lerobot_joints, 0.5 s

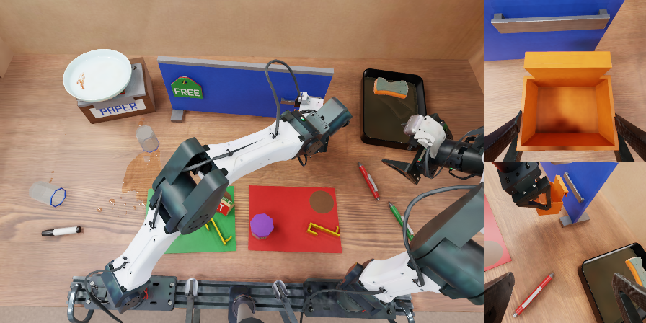R joints -41 92 72 -64 -52 -106, 306 -354 194, 58 54 -61, 80 -50 32, 94. L joints -53 133 111 -39 -25 -39, 391 -158 99, 60 -11 -79, -15 -99 3, 76. Camera -47 1 799, 45 0 -89, 1 -100 1
{"right_j1.pos": -41.2, "right_j2.pos": 92.2, "right_j3.pos": 72.1, "right_j4.pos": -63.6, "right_j5.pos": -52.3, "right_j6.pos": -106.3, "right_grip.pos": 100, "left_j1.pos": -53.2, "left_j2.pos": 133.0, "left_j3.pos": 111.5, "left_j4.pos": -39.5, "left_j5.pos": -24.9, "left_j6.pos": -38.9, "left_grip.pos": 80}

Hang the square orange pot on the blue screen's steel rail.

{"right_j1.pos": -41.2, "right_j2.pos": 93.3, "right_j3.pos": 70.9, "right_j4.pos": -63.4, "right_j5.pos": -51.5, "right_j6.pos": -105.7, "right_grip.pos": 100, "left_j1.pos": -52.7, "left_j2.pos": 133.5, "left_j3.pos": 112.9, "left_j4.pos": -39.4, "left_j5.pos": -28.7, "left_j6.pos": -40.0, "left_grip.pos": 37}
